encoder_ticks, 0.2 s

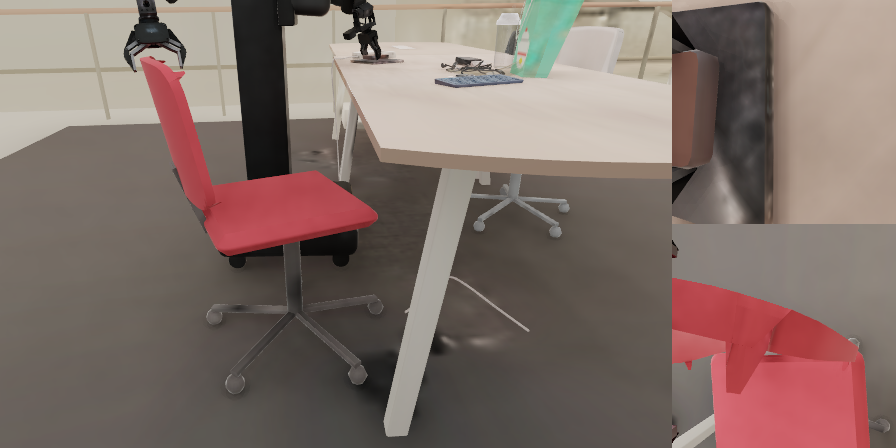R joints 77 -26 -46 -39 114 -22 -48, -418 -656 69, 14 -27 -95, 93 36 3, 106. L joints 50 56 18 -124 -70 -21 -60, 228 413 24, 25 19 -95, -64 77 -1, 73. Camera 17 -1898 202, 1 91 -41, 100 -2 -1
2923,1749,1527,1606,3341,1795,1502,106,2614,2687,2250,640,1249,1814,1365,73

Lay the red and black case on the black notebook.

2921,1748,1527,1613,3342,1797,1491,66,2614,2687,2250,640,1249,1814,1365,106
